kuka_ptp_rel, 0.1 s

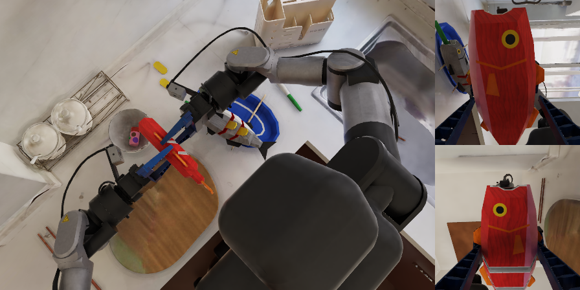R joints -42 -54 54 -80 14 -58 66, 359 -9 383, 0 100 0, -1 0 -100, 77. L joints -42 55 -59 -87 -8 -55 -59, 335 2 385, 0 -100 0, 0 0 100, 96. Camera 141 30 1240, 15 -15 -98, -70 -71 0

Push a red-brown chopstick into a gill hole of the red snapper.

R: GRIP(36.7)
L: PTP_REL {A1 1.32, A2 1.68, A3 0.75, A4 0.21, A5 1.03, A6 -1.06, A7 0.49}
L: GRIP(97.0)
